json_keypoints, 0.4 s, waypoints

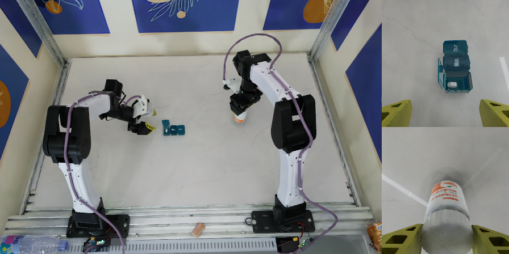R 400 -208 91, 1 1 -100, 61 -79 0, 40. L 366 132 72, 3 -81 -58, -100 -1 -3, 58. Camera -178 -11 956, 50 0 -86, -2 -100 -2
{"right": {"points": [398.2, -209.2, 211.2, 381.1, -184.2, 91.3, 418.0, -231.8, 91.2]}, "left": {"points": [362.8, 229.5, 141.4, 327.1, 131.4, 70.4, 405.4, 132.5, 72.9]}}

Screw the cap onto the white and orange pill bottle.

{"right": {"points": [395.6, -211.0, 205.0, 386.5, -203.9, 85.1, 399.0, -219.6, 84.9]}, "left": {"points": [359.8, 229.0, 138.6, 321.9, 129.6, 70.8, 399.6, 130.8, 70.2]}}
